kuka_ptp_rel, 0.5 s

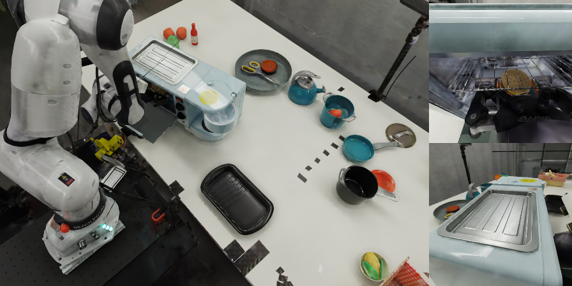R joints 16 33 24 -144 -148 111 -14, 464 285 74, 90 14 -40, 16 -99 0, 88. Camera 78 -449 971, 35 38 -86, 74 -68 0

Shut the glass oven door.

PTP_REL {A1 0.09, A2 -0.32, A3 0.10, A4 -0.40, A5 0.19, A6 -0.14, A7 0.14}
GRIP(87.9)
